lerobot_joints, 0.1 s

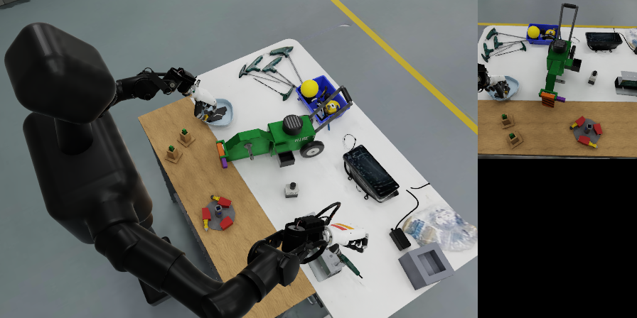R joints 62 -55 12 75 -116 20 -10, 504 -443 220, 5 -16 -99, 98 18 2, 25, tips -40 128 184, -44 175 203, -47 126 145, -65 132 133, -87 137 128. L joints -20 15 -73 -80 118 -49 33, 407 260 75, -15 -44 -88, 95 17 -25, 11, tips 36 113 196, 39 161 207, 41 119 149, 61 124 139, 84 127 136. Camera 92 -569 1270, 24 44 -86, 87 -49 0
{"right_j1.pos": 61.9, "right_j2.pos": -55.2, "right_j3.pos": 11.7, "right_j4.pos": 75.2, "right_j5.pos": -115.7, "right_j6.pos": 19.7, "right_j7.pos": -10.4, "right_grip.pos": 26, "right_thumb_x.pos": -40.4, "right_thumb_y.pos": 128.0, "right_thumb_z.pos": 184.4, "right_index_x.pos": -43.7, "right_index_y.pos": 175.2, "right_index_z.pos": 202.6, "right_middle_x.pos": -46.5, "right_middle_y.pos": 125.7, "right_middle_z.pos": 144.9, "right_ring_x.pos": -65.0, "right_ring_y.pos": 131.6, "right_ring_z.pos": 132.8, "right_little_x.pos": -87.4, "right_little_y.pos": 136.8, "right_little_z.pos": 128.4, "left_j1.pos": -20.3, "left_j2.pos": 15.3, "left_j3.pos": -72.8, "left_j4.pos": -79.6, "left_j5.pos": 117.7, "left_j6.pos": -49.3, "left_j7.pos": 33.2, "left_grip.pos": 11, "left_thumb_x.pos": 36.4, "left_thumb_y.pos": 113.3, "left_thumb_z.pos": 195.8, "left_index_x.pos": 38.8, "left_index_y.pos": 160.9, "left_index_z.pos": 207.2, "left_middle_x.pos": 41.2, "left_middle_y.pos": 119.0, "left_middle_z.pos": 149.1, "left_ring_x.pos": 61.3, "left_ring_y.pos": 123.9, "left_ring_z.pos": 139.3, "left_little_x.pos": 84.2, "left_little_y.pos": 126.7, "left_little_z.pos": 136.2}

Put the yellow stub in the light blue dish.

{"right_j1.pos": 61.9, "right_j2.pos": -55.2, "right_j3.pos": 11.7, "right_j4.pos": 75.2, "right_j5.pos": -115.7, "right_j6.pos": 19.7, "right_j7.pos": -10.4, "right_grip.pos": 32, "right_thumb_x.pos": -40.4, "right_thumb_y.pos": 128.9, "right_thumb_z.pos": 184.0, "right_index_x.pos": -43.7, "right_index_y.pos": 174.9, "right_index_z.pos": 202.6, "right_middle_x.pos": -46.5, "right_middle_y.pos": 125.7, "right_middle_z.pos": 145.0, "right_ring_x.pos": -65.0, "right_ring_y.pos": 131.6, "right_ring_z.pos": 132.8, "right_little_x.pos": -87.4, "right_little_y.pos": 136.8, "right_little_z.pos": 128.4, "left_j1.pos": -28.4, "left_j2.pos": 15.5, "left_j3.pos": -70.6, "left_j4.pos": -67.4, "left_j5.pos": 119.9, "left_j6.pos": -47.7, "left_j7.pos": 28.6, "left_grip.pos": 0, "left_thumb_x.pos": 36.4, "left_thumb_y.pos": 113.2, "left_thumb_z.pos": 195.9, "left_index_x.pos": 38.8, "left_index_y.pos": 161.0, "left_index_z.pos": 207.2, "left_middle_x.pos": 41.2, "left_middle_y.pos": 119.0, "left_middle_z.pos": 149.1, "left_ring_x.pos": 61.3, "left_ring_y.pos": 123.9, "left_ring_z.pos": 139.2, "left_little_x.pos": 84.2, "left_little_y.pos": 126.7, "left_little_z.pos": 136.2}
